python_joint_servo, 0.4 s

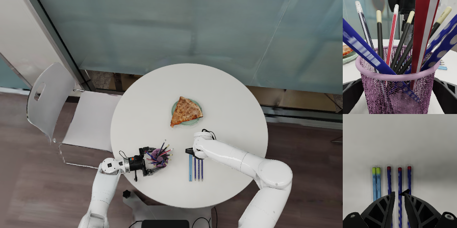R joints -7 -50 -19 -93 150 25 -60, 441 -144 57, 14 -1 -99, -5 -100 1, 18. L joints 78 -68 -74 -62 -18 -17 -70, 417 64 52, 23 -96 -16, -97 -24 0, 86. Camera 43 -29 1296, 46 2 -89, 1 -100 -2
right.servo_j([-0.124, -0.878, -0.339, -1.626, 2.622, 0.445, -1.053])
right.gripper.move(0.018)
left.servo_j([1.369, -1.184, -1.298, -1.090, -0.305, -0.301, -1.229])
left.gripper.move(0.086)

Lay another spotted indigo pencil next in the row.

right.servo_j([-0.030, -0.861, -0.247, -1.974, 2.787, 0.105, -1.266])
right.gripper.move(0.019)
left.gripper.move(0.046)
